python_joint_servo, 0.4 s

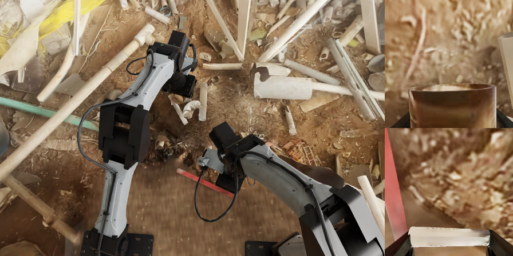R joints 34 94 52 -50 -1 -34, 208 -85 18, -4 1 -100, 93 -37 -4, 61. L joints -15 141 124 -64 8 2, 492 77 28, 12 -18 -98, -31 -94 13, 55. Camera 49 17 801, 38 3 -93, 6 -100 -1
right.servo_j([0.587, 1.635, 0.913, -0.879, -0.026, -0.599])
right.gripper.move(0.061)
left.servo_j([-0.256, 2.455, 2.158, -1.111, 0.144, 0.041])
left.gripper.move(0.055)

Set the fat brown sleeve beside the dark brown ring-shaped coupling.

right.gripper.move(0.020)
left.servo_j([-0.251, 2.401, 2.192, -1.191, 0.141, 0.038])
left.gripper.move(0.014)
